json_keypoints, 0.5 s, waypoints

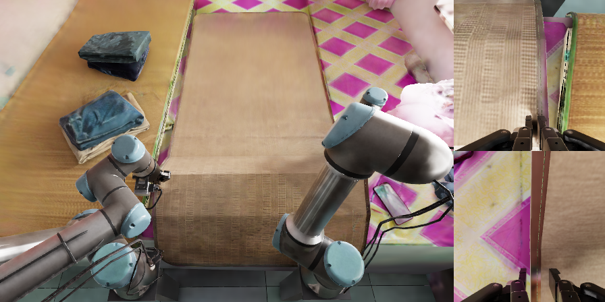R 516 -518 62, 0 0 -100, 2 100 0, 31. L 295 258 176, 18 0 -98, 2 100 1, 9. Camera -141 -6 1053, 54 1 -84, -1 -100 -1
{"right": {"points": [516.1, -517.8, 181.7, 515.7, -543.0, 61.6, 516.7, -492.1, 61.7]}, "left": {"points": [273.7, 257.7, 293.8, 295.5, 272.4, 175.8, 294.8, 243.2, 175.6]}}

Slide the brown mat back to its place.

{"right": {"points": [516.3, -518.0, 167.1, 515.8, -543.0, 47.0, 516.8, -492.5, 47.1]}, "left": {"points": [273.8, 257.7, 293.6, 295.5, 268.0, 175.6, 295.0, 247.9, 175.5]}}
